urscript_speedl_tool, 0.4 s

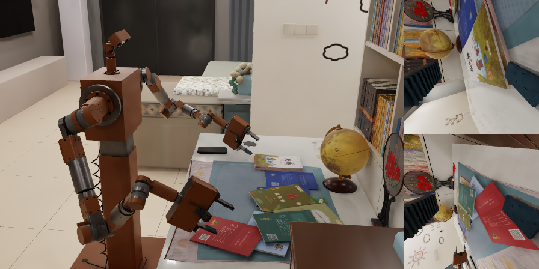R 61 716 1180, 82 54 19, -53 84 -12, 88. L 261 799 2026, 73 38 -56, -31 92 23, 88. Base. Head 0 52. Camera 877, 0 34 94, 100 0 0

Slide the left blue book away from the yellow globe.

speedl(in_tool([0.000, 0.000, 0.000, 0.00, 0.00, 0.00]), a=5) # right
rq_move(0) # right
speedl(in_tool([0.000, -0.033, -0.041, 0.00, 0.00, 0.00]), a=5) # left
rq_move(0) # left
set_base([0.000, 0.000, 0.000])
set_head([0.00, 0.00])
